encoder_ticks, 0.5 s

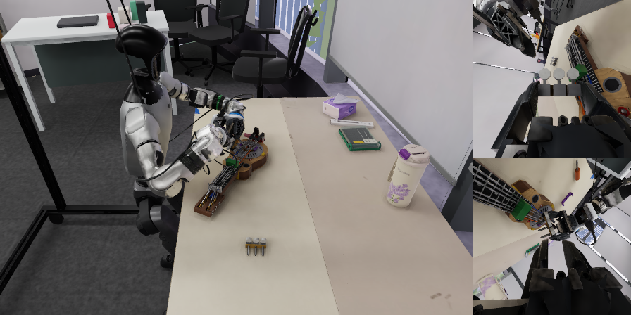R joints -38 -64 9 -21 -30 -62 41, 237 -52 176, 27 78 -56, -42 62 66, 22. L joints -48 42 -39 26 10 -68 -31, 265 2 124, -3 -97 -23, -31 23 -92, 58. Camera 257 -963 768, 1 81 -59, 100 -2 0
1611,1317,2151,1811,1705,1338,2510,22,1499,2529,1606,2349,2166,1276,1700,58

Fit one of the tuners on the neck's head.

1505,1359,2227,1798,1625,1272,2540,21,1499,2529,1606,2349,2166,1276,1700,43
